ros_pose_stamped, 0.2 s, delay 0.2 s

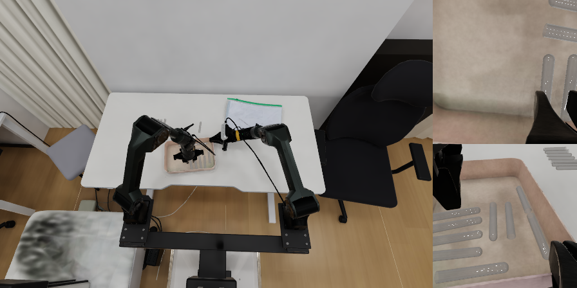R 392 35 54, -2 94 -35, 100 1 -1, 4. L 272 141 45, 0 3 -100, 25 -97 -3, 20. Camera -187 -24 1106, 47 3 -88, 4 -100 -1
right_pose: {position: {x: 0.3918, y: 0.0347, z: 0.0537}, orientation: {x: -0.580, y: -0.582, z: -0.396, w: 0.409}}
right_gripper: {position: 0.0038}
left_pose: {position: {x: 0.2723, y: 0.1406, z: 0.0453}, orientation: {x: -0.992, y: -0.123, z: -0.004, w: 0.014}}
left_gripper: {position: 0.0199}

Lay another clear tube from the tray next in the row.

right_pose: {position: {x: 0.3898, y: 0.0328, z: 0.0458}, orientation: {x: -0.588, y: -0.585, z: -0.387, w: 0.402}}
right_gripper: {position: 0.0033}
left_pose: {position: {x: 0.2696, y: 0.1400, z: 0.0396}, orientation: {x: -0.993, y: -0.120, z: -0.003, w: 0.014}}
left_gripper: {position: 0.0188}
